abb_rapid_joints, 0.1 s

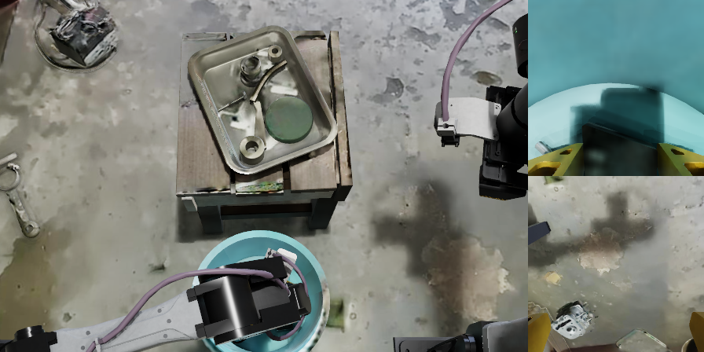R joints -3 93 81 -78 1 -81, 285 -329 493, -1 -1 -100, 98 -21 -1, 91. L joints -74 175 73 33 -24 -47, 171 -28 23, 49 -20 -85, -39 -92 -1, 42. Camera 16 -4 1201, 32 0 -95, -1 -100 0
T_ROB_R: MoveAbsJ [-3.4,93.1,80.7,-78.2,0.8,-81.4], vmax, fine, tool0;
T_ROB_R: g_MoveTo 91.3;
T_ROB_L: MoveAbsJ [-73.7,175.3,73.3,32.7,-23.9,-46.5], vmax, fine, tool0;
T_ROB_L: g_MoveTo 42.0;

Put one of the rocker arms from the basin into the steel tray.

T_ROB_L: MoveAbsJ [-73.6,174.8,73.2,31.9,-23.7,-46.5], vmax, fine, tool0;
T_ROB_L: g_MoveTo 0.0;
